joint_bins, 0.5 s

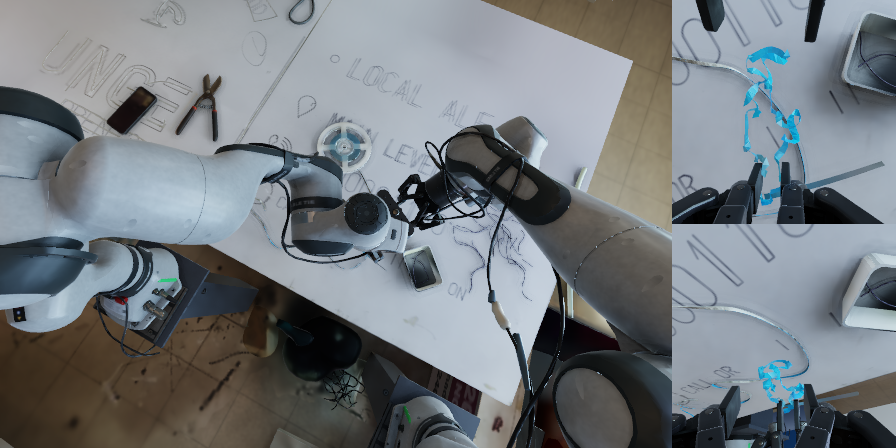R joints -6 29 28 -112 22 114 45, 439 -125 135, -51 38 -77, -60 -80 0, 57. L joints -54 21 -2 -123 6 149 -30, 339 -70 105, 9 -5 -100, -51 -86 0, 19. Camera 169 -73 943, 21 11 -97, 46 -89 0

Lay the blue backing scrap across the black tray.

128 128 128 128 128 128 128 162 127 130 128 131 128 127 127 0
